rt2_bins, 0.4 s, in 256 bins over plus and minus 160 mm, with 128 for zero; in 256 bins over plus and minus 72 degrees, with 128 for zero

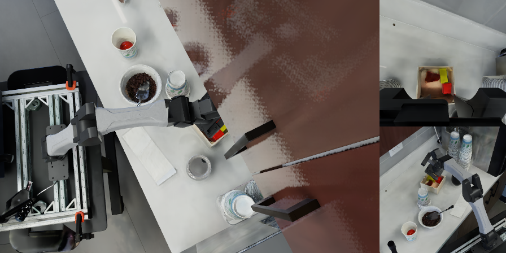R 550 16 111, 54 11 -83, 49 -85 20, 61. Camera 444 -199 1246, 3 19 -98, 99 -12 1

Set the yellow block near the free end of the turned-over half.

0 128 128 126 128 128 128 41
